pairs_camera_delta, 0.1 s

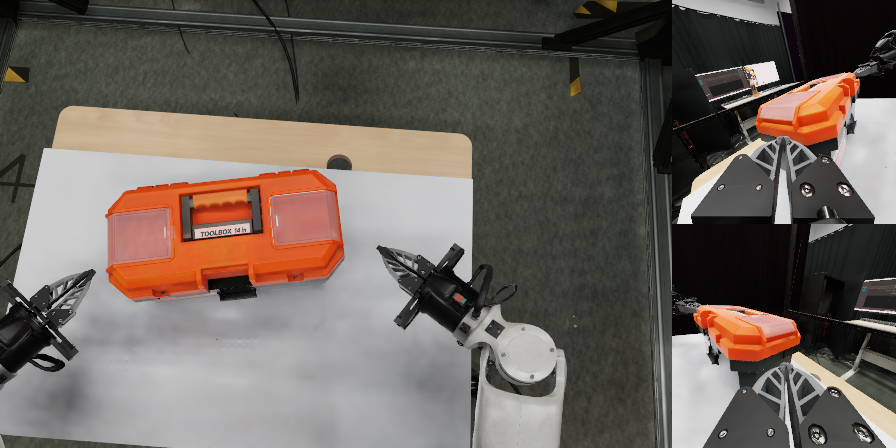R 72 46 931, -76 -56 33, 62 -77 14, 0. L -375 81 917, 67 -65 35, 68 73 5, 0. Camera 1053, 0 -29 -96

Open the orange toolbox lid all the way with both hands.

R: position x=-27 y=-10 z=+9 rotation rx=+1.5 ry=-1.9 rz=-2.2 | L: position x=+4 y=-1 z=+9 rotation rx=+1.6 ry=+1.4 rz=+1.2
